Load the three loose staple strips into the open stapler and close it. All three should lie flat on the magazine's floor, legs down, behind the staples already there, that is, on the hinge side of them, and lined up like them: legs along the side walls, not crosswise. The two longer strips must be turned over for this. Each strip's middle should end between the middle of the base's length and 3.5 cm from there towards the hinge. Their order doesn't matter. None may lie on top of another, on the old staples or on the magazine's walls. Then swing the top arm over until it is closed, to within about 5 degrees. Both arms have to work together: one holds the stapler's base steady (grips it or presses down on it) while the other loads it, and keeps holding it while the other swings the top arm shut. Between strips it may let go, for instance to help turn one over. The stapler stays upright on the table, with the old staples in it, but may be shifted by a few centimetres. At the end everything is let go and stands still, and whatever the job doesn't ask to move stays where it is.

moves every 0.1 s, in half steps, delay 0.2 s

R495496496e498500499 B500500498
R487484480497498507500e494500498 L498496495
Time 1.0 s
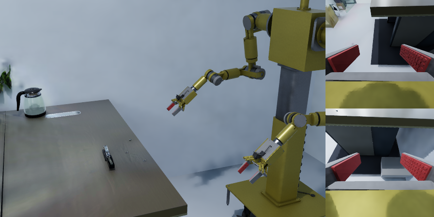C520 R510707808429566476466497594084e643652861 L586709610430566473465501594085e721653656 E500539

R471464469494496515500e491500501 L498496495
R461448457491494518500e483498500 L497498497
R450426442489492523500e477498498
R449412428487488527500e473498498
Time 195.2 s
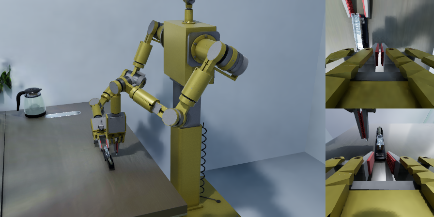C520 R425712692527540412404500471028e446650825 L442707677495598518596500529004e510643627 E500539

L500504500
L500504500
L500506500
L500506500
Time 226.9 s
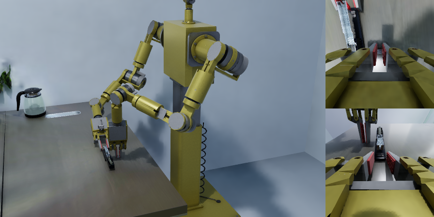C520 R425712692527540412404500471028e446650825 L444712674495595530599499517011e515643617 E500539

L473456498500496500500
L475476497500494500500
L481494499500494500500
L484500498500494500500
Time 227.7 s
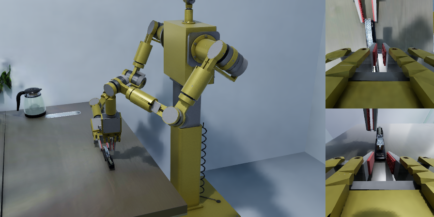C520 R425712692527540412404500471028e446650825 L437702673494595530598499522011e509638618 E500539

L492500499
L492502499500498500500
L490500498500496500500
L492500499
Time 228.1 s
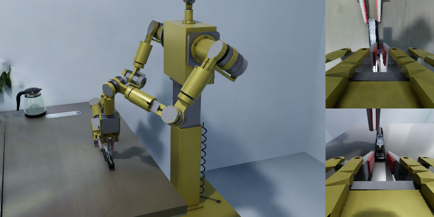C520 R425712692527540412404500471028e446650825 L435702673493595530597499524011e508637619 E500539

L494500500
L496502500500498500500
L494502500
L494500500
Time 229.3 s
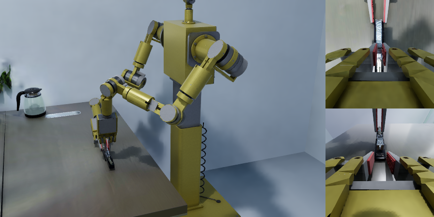C520 R425712692527540412404500471028e446650825 L431703673492595530596499528011e507636620 E500539

L500506500
hold
hold
hold
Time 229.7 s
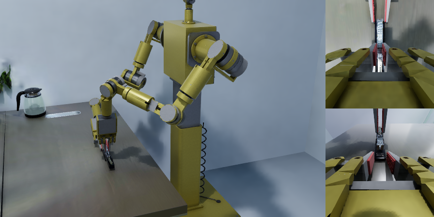C520 R425712692527540412404500471028e446650825 L431703673492595530596499529011e507636620 E500539

hold
L499502502
L499502504
L500504504
L501504503
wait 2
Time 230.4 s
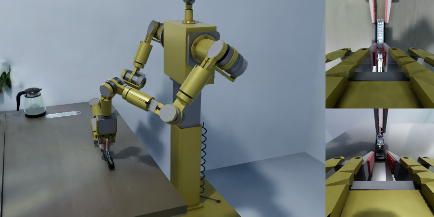C520 R425712692527540412404500471028e446650825 L430703673492595530596499529011e507636620 E500539

hold
hold
L501502503
L501502503
L503504503
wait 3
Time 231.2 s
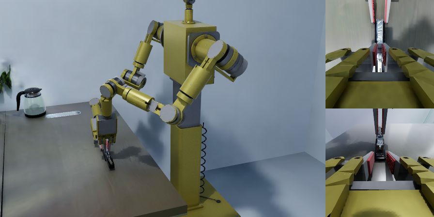C520 R425712692527540412404500471028e446650825 L431704673492595530596499529011e507636621 E500539

hold
hold
hold
L500504500
hold
hold
hold
hold
L500502500
L500504500
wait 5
L501504498
L501506498
hold
hold
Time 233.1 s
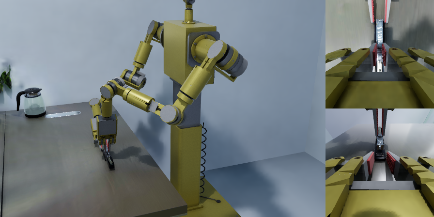C520 R425712692527540412404500471028e446650825 L431705674491595530596500529011e507637621 E500539

hold
hold
hold
L500500500
L500498500
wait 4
L500500500500500500512
L500500500500500500512
L500500500500500500510
hold
hold
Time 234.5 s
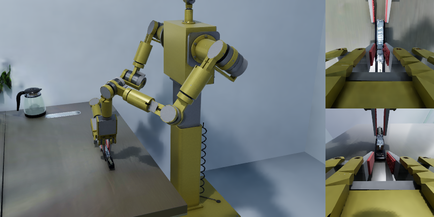C520 R425712692527540412404500471028e446650825 L430705674491595530596500529020e507637621 E500539

hold
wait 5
L503478491500500500515
L507456481502500501515
L505470476509500503513
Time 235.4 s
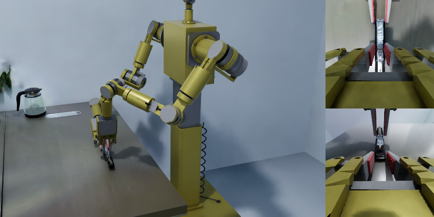C520 R425712692527540412404500471028e446650825 L431705674492595530596499529023e508637620 E500539

L505492474517500506500
L509502471519498505500
L507502475516498504500
L507502475515500506500
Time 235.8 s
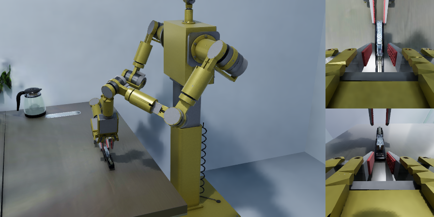C520 R425712692527540412404500471028e446650825 L432699669489592538596500529037e511638615 E500539

L507504475517500506500
L509506471516500504500
L509504471516500504500
L504504482510498502500
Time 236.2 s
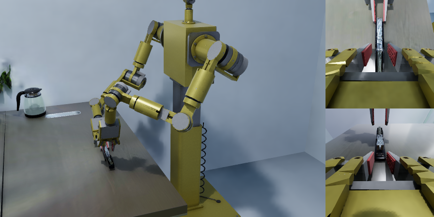C520 R425712692527540412404500471028e446650825 L433700664485586549596500528037e519641609 E500539

L504504482510498502500
L506502477515500506500
L509504471518500504500
L509506471518500504500
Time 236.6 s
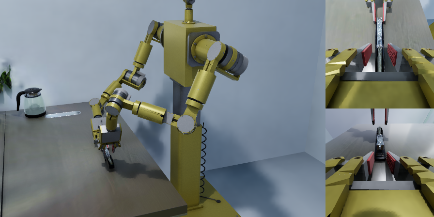C520 R425712692527540412404500471028e446650825 L435700660483580557596500528037e523642606 E500539

L504504482510498502500
L506502483510498502505
L506502477515500506505
L507504470516500504500
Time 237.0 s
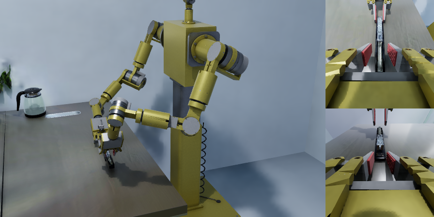C520 R425712692527540412404500471028e446650825 L436700655481573566596500528037e528643603 E500539

L506504472518500504500
L504502484510498502500
L504502482510498502500
L506504479515500506500
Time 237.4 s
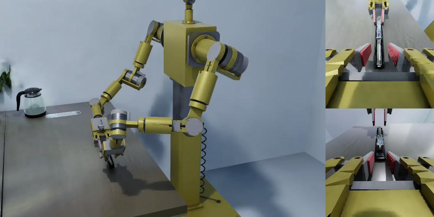C520 R425712692527540412404500471028e446650825 L438702651479565573596500527040e530643602 E500539

L504504478518500504500
L503504480516500504500
L501502485510498502500
L501508492
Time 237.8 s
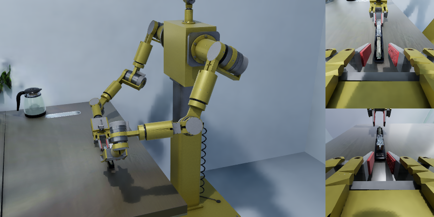C520 R425712692527540412404500471028e446650825 L439703646477556580596499528040e529642601 E500539

L502512494504500501500
L501514496
L500512496
L500510496502500501500
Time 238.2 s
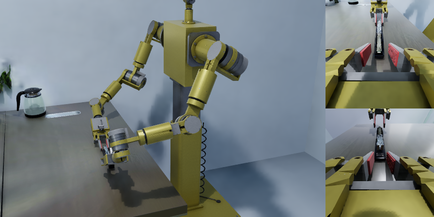C520 R425712692527540412404500471028e446650825 L440705644477552582596499528040e527640601 E500539

L499510497
L498506499
L500506500
L500508500
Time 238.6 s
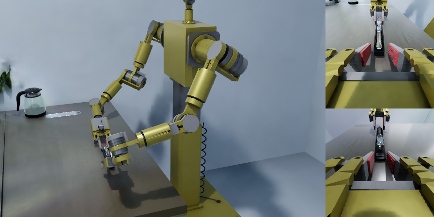C520 R425712692527540412404500471028e446650825 L440707643477551583596499528040e525639601 E500539

L499506502
L499506502
L500506500
L500506500
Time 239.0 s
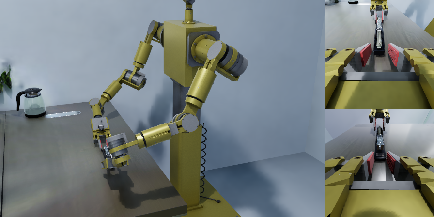C520 R425712692527540412404500471028e446650825 L440708643476551583596499528040e525639601 E500539

L499506502
L499504502
L500504500
L500504500
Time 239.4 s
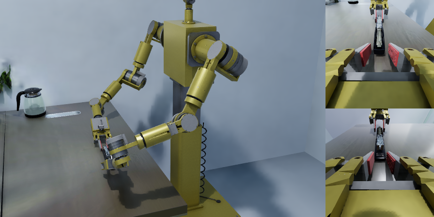C520 R425712692527540412404500471028e446650825 L440709644476551583596499528040e524638602 E500539

L498504499
L498506499
L499504502
L499504502
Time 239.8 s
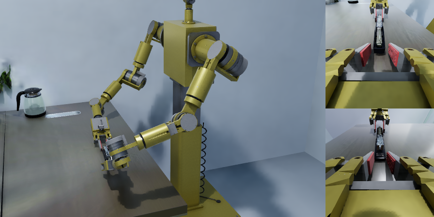C520 R425712692527540412404500471028e446650825 L440710643476551583596499528040e523638602 E500539

L500506500
L500506500
hold
hold
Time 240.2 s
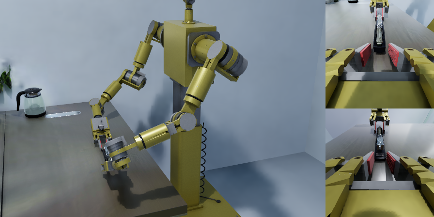C520 R425712692527540412404500471028e446650825 L440711644476551583596499528040e523638602 E500539

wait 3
L500500500502500501495
L500500500502500501495
L499500502500500500495
L500500500500500500495
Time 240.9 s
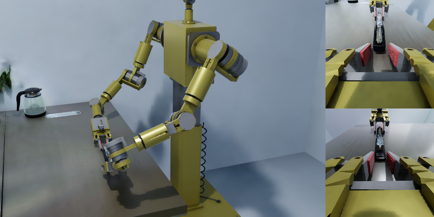C520 R425712692527540412404500471028e446650825 L440712643476551583596499528037e522637602 E500539

L502502501500500500495
L500500500500500500495
hold
hold
